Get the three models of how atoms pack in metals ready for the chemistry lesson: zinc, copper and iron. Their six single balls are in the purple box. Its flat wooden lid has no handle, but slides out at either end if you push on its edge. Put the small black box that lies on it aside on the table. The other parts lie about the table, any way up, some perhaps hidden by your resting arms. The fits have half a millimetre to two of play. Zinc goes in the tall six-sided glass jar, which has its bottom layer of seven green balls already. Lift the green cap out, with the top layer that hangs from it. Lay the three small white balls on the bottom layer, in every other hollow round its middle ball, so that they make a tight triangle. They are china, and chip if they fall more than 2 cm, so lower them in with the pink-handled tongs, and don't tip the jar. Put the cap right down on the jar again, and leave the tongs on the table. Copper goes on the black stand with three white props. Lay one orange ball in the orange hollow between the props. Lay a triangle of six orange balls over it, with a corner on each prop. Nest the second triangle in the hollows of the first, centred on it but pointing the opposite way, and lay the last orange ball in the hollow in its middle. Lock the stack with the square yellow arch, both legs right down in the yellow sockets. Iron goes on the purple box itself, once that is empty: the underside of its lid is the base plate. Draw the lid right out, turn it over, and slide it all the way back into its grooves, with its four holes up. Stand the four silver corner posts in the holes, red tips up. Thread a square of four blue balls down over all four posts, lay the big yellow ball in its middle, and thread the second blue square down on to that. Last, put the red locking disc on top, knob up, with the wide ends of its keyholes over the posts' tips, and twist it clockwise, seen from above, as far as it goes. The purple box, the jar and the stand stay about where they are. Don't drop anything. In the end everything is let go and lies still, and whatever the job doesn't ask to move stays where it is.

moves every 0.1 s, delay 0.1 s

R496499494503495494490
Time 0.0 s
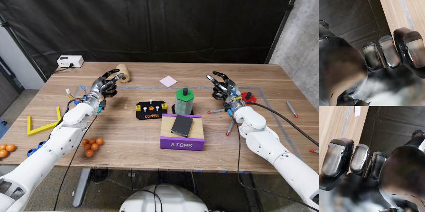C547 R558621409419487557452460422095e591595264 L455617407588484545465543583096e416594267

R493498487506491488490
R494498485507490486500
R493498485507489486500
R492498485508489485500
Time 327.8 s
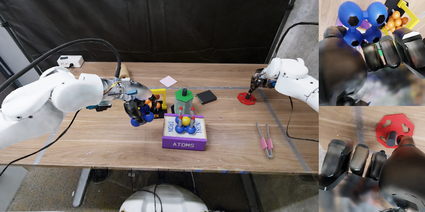C547 R615643409499600500445499417038e608569288 L492611341513599494542500591035e390571264

L528488506503508501490
L528488507503508501490
L532492506503510503490
L541490505503512503490
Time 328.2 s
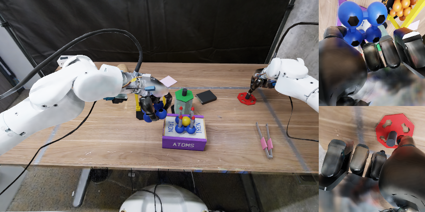C547 R615643409499600500445499417038e608569288 L503609343509599495553500585035e398575275

L529490505503508501490
L529491505503508501490
L531494504503509503490
L534493503502510503490
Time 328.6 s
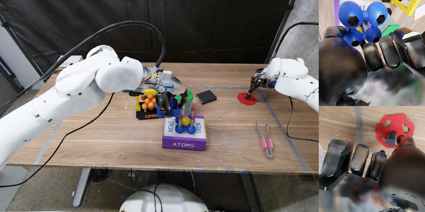C547 R615643409499600500445499417038e608569288 L514607344504600497563500578035e406577285

L529492504502508502490
L517494503502504501490
L513499501502504500490
L512504501501504501490
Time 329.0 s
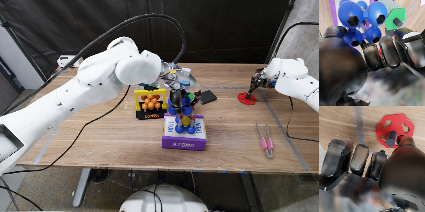C547 R615643409499600500445499417038e608569288 L522606345502600499569500572035e414578292

L513504501501504501490
L512502501501503501490
L510502501501503500490
L509502501e504496507
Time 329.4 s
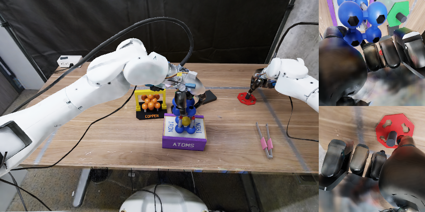C547 R615643409499600500445499417038e608569288 L526608346500600500572500569035e416577294

L508502501500502500490
L508502500501503501490
L506501501
L505499500
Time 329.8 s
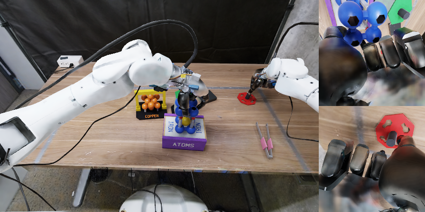C547 R615643409499600500445499417038e608569288 L528609346499600500574500567035e417577296

L503498500
L502498500
L502498500
L502498500
L502499499
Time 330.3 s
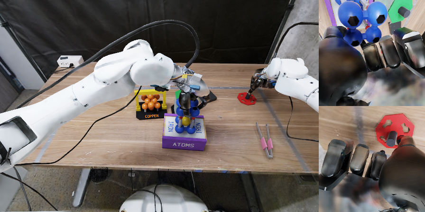C547 R615643409499600500445499417038e608569288 L528609346500600500574500567035e417577296

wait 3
L500500499
L499501498501501499490
L499504498
L497508498
